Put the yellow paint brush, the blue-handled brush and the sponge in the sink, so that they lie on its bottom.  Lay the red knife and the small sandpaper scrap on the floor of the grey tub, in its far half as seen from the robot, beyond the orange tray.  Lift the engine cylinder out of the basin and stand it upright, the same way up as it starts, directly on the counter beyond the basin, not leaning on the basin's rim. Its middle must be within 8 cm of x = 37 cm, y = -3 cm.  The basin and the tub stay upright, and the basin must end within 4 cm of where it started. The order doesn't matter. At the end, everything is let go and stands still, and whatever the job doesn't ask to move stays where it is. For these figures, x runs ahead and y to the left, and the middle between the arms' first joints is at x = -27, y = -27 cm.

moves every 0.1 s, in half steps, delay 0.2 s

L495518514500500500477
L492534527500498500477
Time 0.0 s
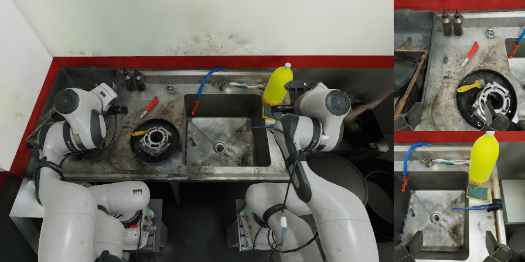C562 R590705385499586551600500501089e577661232 L411708384500587548600500501089e432658235

L482570559494486496480
L476590576491474491491
L474604588487462489500
L474598588485454489500
L474596586483450489500
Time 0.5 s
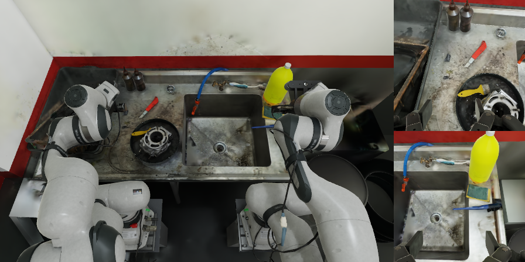C562 R590705385499586551600500501089e577661232 L407724395498590544599495515066e431645252

L474596588485446491500
L474600586484442493500
L474600584484442495500
L472598588486444497500
L472600588488444499500
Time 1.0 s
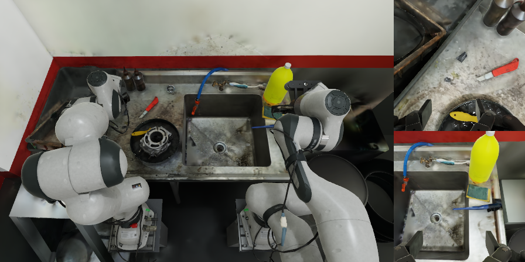C562 R590705385499586551600500501089e577661232 L400751416490596526578492562067e427632298

L474600586490450501500
L474600586490454503500
L474592576494468504500
L477584569496480504500
L487560537500490502500
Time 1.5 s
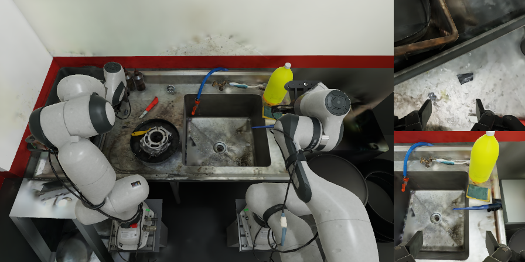C562 R590705385499586551600500501089e577661232 L394778437483598510542498591067e412643335

L493542514
L500516500
L498504500
hold
hold
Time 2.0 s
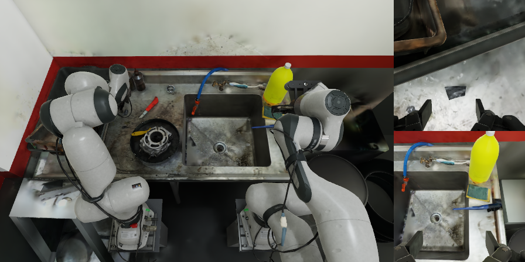C562 R590705385499586551600500501089e577661232 L392791444481598507536500593067e409653348

hold
L492522503500496500500
L485542507500494500500
L483566511500494500500
L485570511
L489548507
L494526506
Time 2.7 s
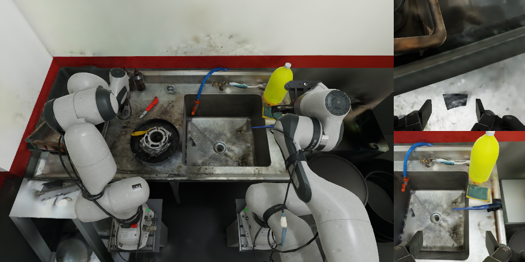C562 R590705385499586551600500501089e577661232 L389800445481598506533500595067e407658352

L496510504
L498512504
L498518504
L496516502
L498510500
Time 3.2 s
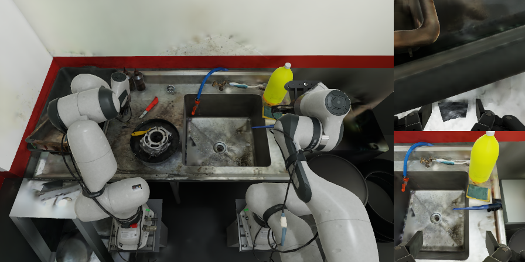C562 R590705385499586551600500501089e577661232 L388807445481598507532500595067e407662356

L500510498
L500510498
L500510498
L500510498
L500510498
L500510498
L500510498
L500500498
L500492498
L500492498
L500494498
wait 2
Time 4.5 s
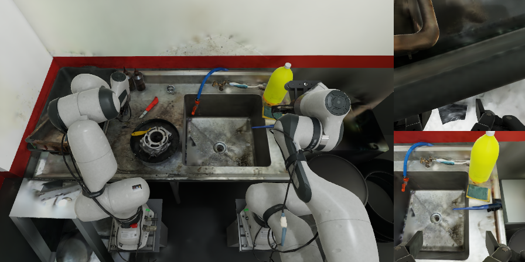C562 R590705385499586551600500501089e577661232 L387806446480598507532500595067e407662356

hold
hold
hold
L500498500500498500460
L500498500500498500460
L500498500500498500460
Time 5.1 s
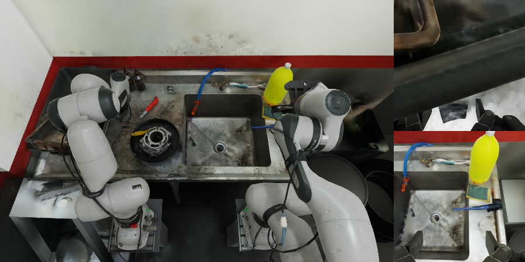C562 R590705385499586551600500501089e577661232 L387806446481598507532500595065e407662356

L500498500500500500460
L500498500500500500460
L500496500500500500460
L504472496500500500460
L511450493
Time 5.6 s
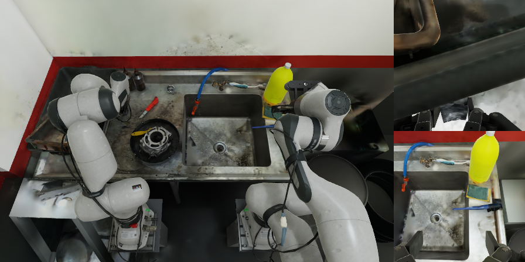C562 R590705385499586551600500501089e577661232 L387806446481598507532500595043e407661355

L517404487500498500490
L521376485500494500490
L508360495498492500490
L496362506498492500490
L457392539498492498490
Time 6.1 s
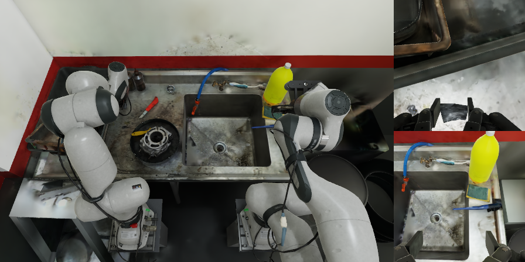C562 R590705385499586551600500501089e577661232 L391784444480598507529500596043e410651347

L428414559498490498490
L400460581498488498490
L395490589500490500490
L397532589500490500490
L400550585498488500490
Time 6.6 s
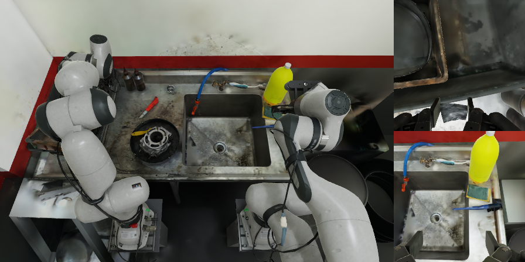C562 R590705385499586551600500501089e577661232 L374761457480598504520500598043e408651345

L419584568498490500490
L438606558500492500490
L465622534500492500490
L476622524502492502490
L493596514
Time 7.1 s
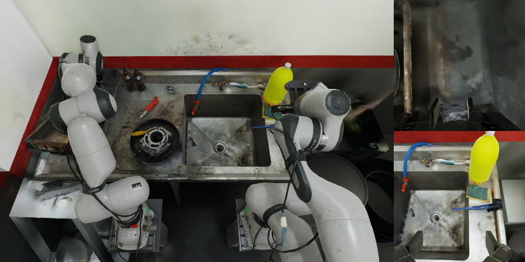C562 R590705385499586551600500501089e577661232 L353782474480598501511501599043e399676363

L497572508
L498540502
L498530504
L500514504
L498504504
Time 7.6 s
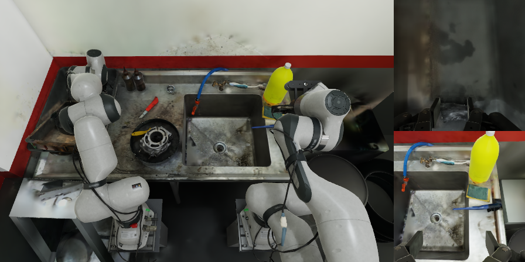C562 R590705385499586551600500501089e577661232 L352803475480598501508500600043e398691369

L498496502
hold
hold
hold
L498498500500500500514
L500496500500500500513
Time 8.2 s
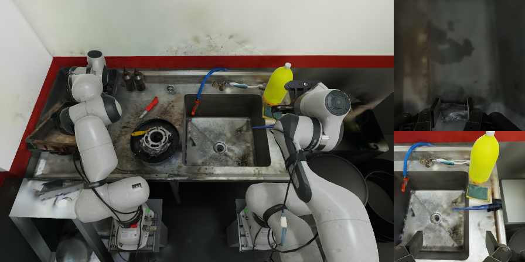C562 R590705385499586551600500501089e577661232 L352804476479598502508500600043e398692369

L500474500500500500513
L500454500500500500506
L506410496
L512386495
L539378487
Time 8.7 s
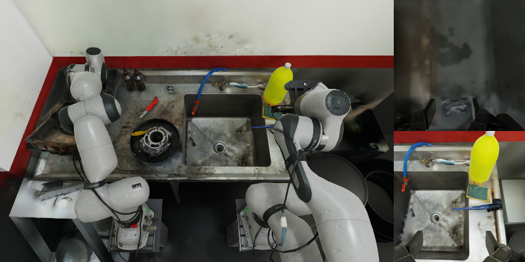C562 R590705385499586551600500501089e577661232 L352797476479598502508500600057e399687368

L560388480
L584422476494524498500
L588442474488546495500
L578468478488558495500
L568478481488564495500
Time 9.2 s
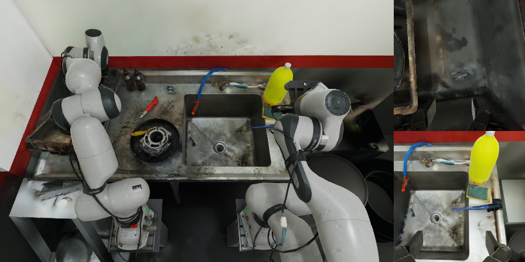C562 R590705385499586551600500501089e577661232 L366769473481598501520503598057e405668360

L564488481490564493500
L559492482490564493500
L555496484490564493500
L555496486492564493500
L555498486492566493500
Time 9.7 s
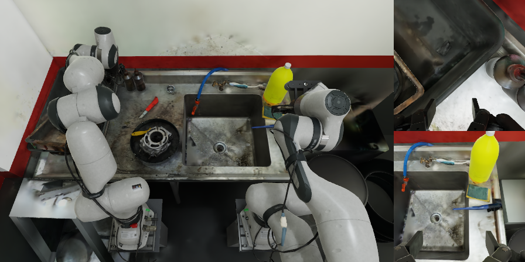C562 R590705385499586551600500501089e577661232 L384764468487599501572509569057e408660354

L553498486494566494500
L555502486494564494500
L557506486494564494500
L559508484496566494500
L561510484498566494500
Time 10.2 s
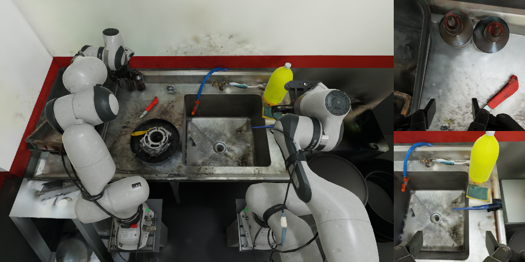C562 R590705385499586551600500501089e577661232 L399764464493600500599507513057e408656351

L570518481498564494500
L576524481498564494500
L584554482500544494500
L586578480500524496500
L559600488502512498500
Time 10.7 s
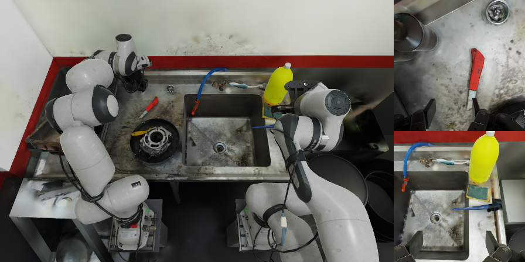C562 R590705385499586551600500501089e577661232 L418769459499600499590501456057e410655350

L534598498
L500570504
L500548504
L500514506
L500502506
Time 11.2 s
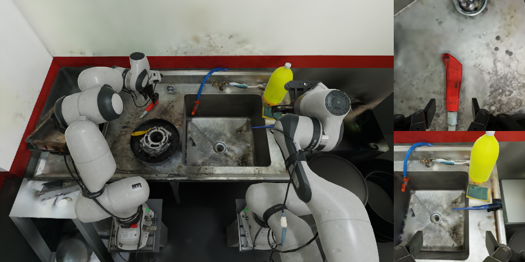C562 R590705385499586551600500501089e577661232 L429792456501600500586499449057e410661357

L500498504
hold
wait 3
L500522506
L497542510
L497560508
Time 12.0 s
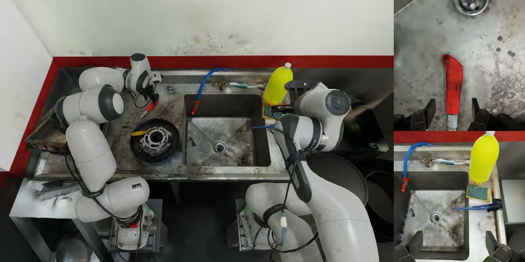C562 R590705385499586551600500501089e577661232 L429793456500600500586500449057e411663358

L500556506
L500538502
L500526504
L498512502
L498504502
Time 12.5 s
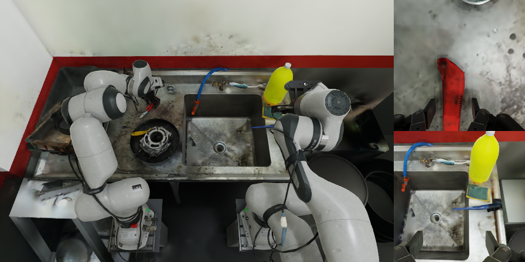C562 R590705385499586551600500501089e577661232 L429805457501600500586499449057e410669362

hold
hold
L500498500500500502460
L500498500500500502460
L500498500500500500460
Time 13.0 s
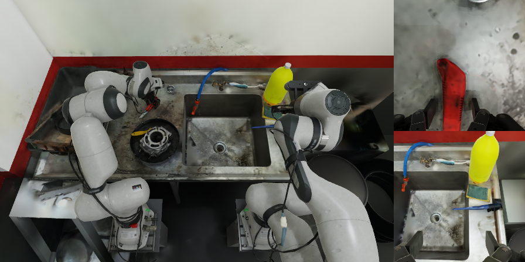C562 R590705385499586551600500501089e577661232 L429806458500600500586500449055e410670363

L498500500498500500460
L498500500498500500468
L502500500500500500468
L504478500500500500468
L502456500
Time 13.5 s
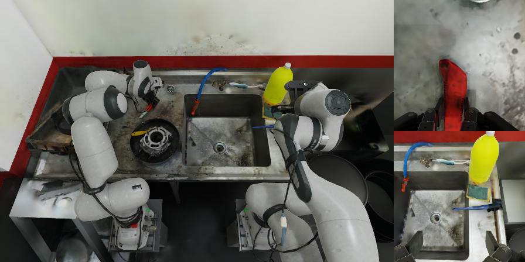C562 R590705385499586551600500501089e577661232 L428806458500600500586500449033e411669362

L496408500500502500490
L490378497502506500490
L472368498502510500490
L460374501502512502490
L435392509502512502490
